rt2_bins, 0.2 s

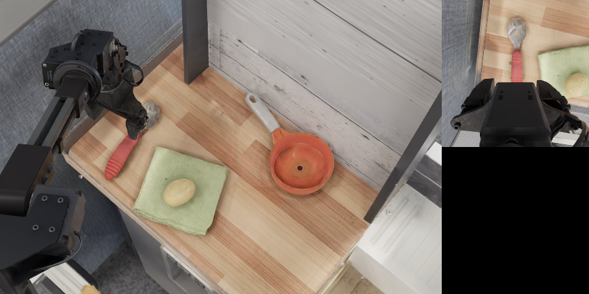R 244 174 94, -3 0 -100, 23 -97 -1, 55. Camera 41 -188 837, 32 29 -90, 66 -75 0

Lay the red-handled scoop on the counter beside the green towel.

1 128 128 128 128 128 128 0
